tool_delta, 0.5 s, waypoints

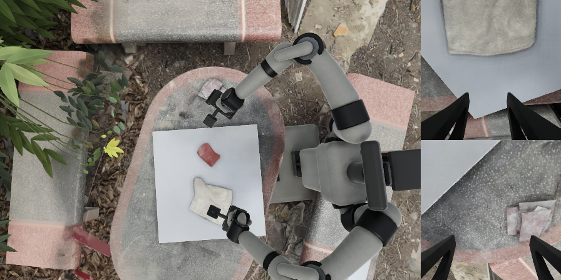R 49 1236 213, -1 100 -1, -82 0 58, 79. L 94 1233 -245, 0 100 -1, 39 1 92, 41. Camera 1390, 0 100 6, 100 0 0

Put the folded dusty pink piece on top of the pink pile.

done
